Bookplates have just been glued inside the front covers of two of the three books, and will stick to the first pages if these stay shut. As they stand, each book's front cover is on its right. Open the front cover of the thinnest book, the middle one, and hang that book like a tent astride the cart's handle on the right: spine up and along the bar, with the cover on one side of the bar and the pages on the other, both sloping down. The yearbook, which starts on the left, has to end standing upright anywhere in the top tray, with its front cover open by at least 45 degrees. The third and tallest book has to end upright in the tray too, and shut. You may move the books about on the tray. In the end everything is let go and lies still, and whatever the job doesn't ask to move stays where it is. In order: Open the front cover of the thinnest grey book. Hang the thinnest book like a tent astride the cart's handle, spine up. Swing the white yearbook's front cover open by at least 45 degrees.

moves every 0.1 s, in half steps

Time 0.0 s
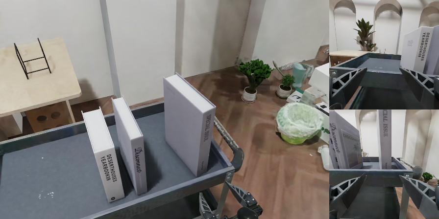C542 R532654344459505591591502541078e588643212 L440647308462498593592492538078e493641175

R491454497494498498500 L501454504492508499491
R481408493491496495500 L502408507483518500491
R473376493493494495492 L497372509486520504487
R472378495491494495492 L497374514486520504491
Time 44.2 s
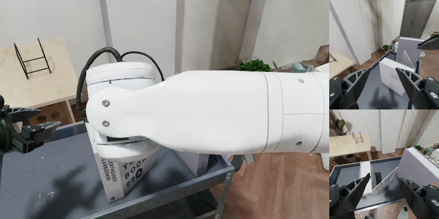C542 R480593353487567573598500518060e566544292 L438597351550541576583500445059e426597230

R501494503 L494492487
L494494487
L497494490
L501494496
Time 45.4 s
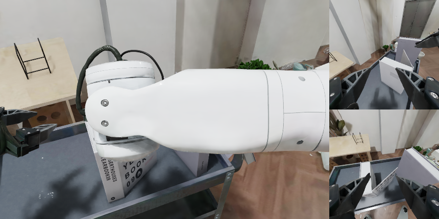C542 R480592353487567573598500518060e566543291 L437597349550541576583500445059e425597228

hold
hold
hold
hold
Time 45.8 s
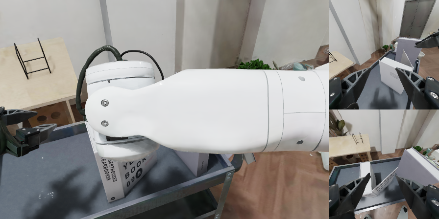C542 R480592353487567573598500518060e566543291 L437597349550541576583500445059e425597228

hold
hold
hold
hold
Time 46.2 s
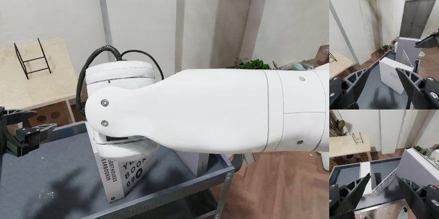C542 R480592353487567573598500518060e566543291 L437597349550541576583500445059e425597228

done
